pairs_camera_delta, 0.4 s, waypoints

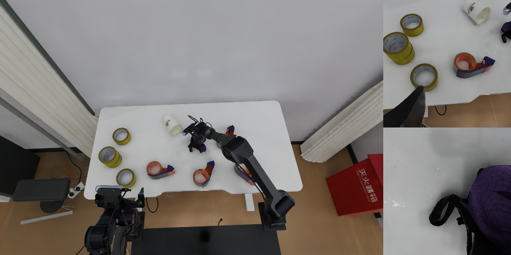R 37 98 1255, -3 42 91, 75 -59 30, 24. L -253 243 810, 4 -32 95, 100 0 -5, 124. Camera 1180, -2 -47 -88

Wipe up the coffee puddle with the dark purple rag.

R: position x=+87 y=-43 z=-78 rotation rx=+0.5 ry=+10.3 rz=+18.2 grip=-12
